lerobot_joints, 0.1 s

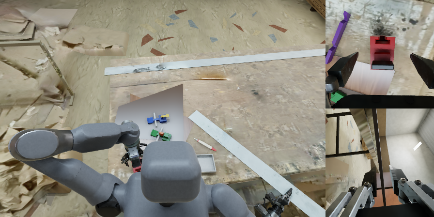R joints 41 -46 -132 91 0 -9 65, 100 -758 4, 66 -75 0, 0 0 100, 26. L joints 81 55 -61 -137 -37 -18 56, 206 155 135, -15 -4 -99, -30 95 1, 88. Camera -113 31 1141, 57 -2 -82, 0 -100 2
{"right_j1.pos": 41.0, "right_j2.pos": -46.1, "right_j3.pos": -132.2, "right_j4.pos": 90.6, "right_j5.pos": 0.1, "right_j6.pos": -9.3, "right_j7.pos": 65.1, "right_grip.pos": 29, "left_j1.pos": 81.4, "left_j2.pos": 54.7, "left_j3.pos": -61.4, "left_j4.pos": -137.1, "left_j5.pos": -37.5, "left_j6.pos": -17.7, "left_j7.pos": 55.5, "left_grip.pos": 100}

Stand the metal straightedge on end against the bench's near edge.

{"right_j1.pos": 41.5, "right_j2.pos": -45.9, "right_j3.pos": -132.8, "right_j4.pos": 92.6, "right_j5.pos": -0.5, "right_j6.pos": -10.7, "right_j7.pos": 65.5, "right_grip.pos": 30, "left_j1.pos": 81.4, "left_j2.pos": 54.7, "left_j3.pos": -61.4, "left_j4.pos": -137.1, "left_j5.pos": -37.5, "left_j6.pos": -17.7, "left_j7.pos": 55.5, "left_grip.pos": 100}
